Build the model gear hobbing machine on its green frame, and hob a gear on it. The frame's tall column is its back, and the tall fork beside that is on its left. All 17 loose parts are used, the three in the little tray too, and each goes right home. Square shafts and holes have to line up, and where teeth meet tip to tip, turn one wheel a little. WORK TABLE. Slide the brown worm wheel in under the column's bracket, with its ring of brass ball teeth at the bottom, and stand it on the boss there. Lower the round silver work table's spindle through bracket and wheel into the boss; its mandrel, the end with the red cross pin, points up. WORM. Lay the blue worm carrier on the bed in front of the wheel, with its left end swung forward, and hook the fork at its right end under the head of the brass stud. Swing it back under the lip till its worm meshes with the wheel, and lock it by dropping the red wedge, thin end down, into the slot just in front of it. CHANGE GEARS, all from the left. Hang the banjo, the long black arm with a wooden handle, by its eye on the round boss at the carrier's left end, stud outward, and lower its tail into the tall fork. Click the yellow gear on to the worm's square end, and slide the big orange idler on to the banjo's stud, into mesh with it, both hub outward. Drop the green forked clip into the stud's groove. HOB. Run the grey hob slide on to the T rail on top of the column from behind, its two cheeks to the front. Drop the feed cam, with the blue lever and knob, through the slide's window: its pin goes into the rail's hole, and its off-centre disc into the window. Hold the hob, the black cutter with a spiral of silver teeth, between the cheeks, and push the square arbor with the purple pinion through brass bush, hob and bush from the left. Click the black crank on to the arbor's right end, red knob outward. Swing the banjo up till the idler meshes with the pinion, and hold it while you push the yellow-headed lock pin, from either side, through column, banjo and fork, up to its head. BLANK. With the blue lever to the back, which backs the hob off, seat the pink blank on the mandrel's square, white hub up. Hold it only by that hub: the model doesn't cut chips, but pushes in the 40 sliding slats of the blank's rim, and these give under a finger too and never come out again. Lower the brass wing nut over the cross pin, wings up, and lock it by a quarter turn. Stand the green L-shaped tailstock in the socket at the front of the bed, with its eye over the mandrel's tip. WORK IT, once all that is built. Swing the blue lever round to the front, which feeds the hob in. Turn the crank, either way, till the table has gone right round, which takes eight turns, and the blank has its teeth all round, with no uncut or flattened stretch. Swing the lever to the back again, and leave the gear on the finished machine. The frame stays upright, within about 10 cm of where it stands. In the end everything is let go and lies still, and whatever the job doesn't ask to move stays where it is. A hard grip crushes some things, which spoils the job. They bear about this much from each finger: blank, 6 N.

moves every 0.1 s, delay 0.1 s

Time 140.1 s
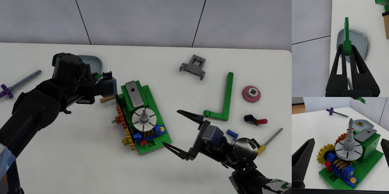C569 R515681294411500545545499589096 L463681333526571565504567426009

L507502484501511516491
L507504485500511516491
L507507485499512517491
L507508487499512517491
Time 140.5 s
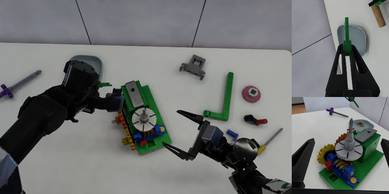C569 R515681294411500545545499589096 L464682326519576563477565428009

L507511488498511516491
L507511489498511516491
L507512489497511516491
L507512490497512516491
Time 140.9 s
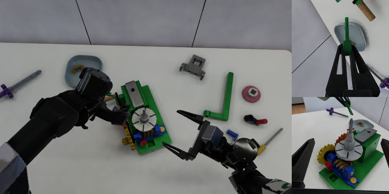C569 R515681294411500545545500589096 L466686321510580559452556432009

L507512490497512517491
L506512490497512517491
L507512490497512516491
L506512490498512516491
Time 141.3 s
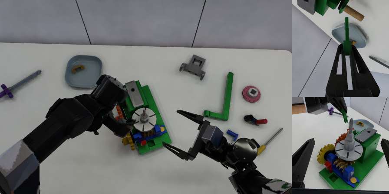C569 R515681294411500545545500589096 L468690317500583555430539440009

L506512490498512516491
L505513489497512516491
L504515490497512515491
L504514491497511514491
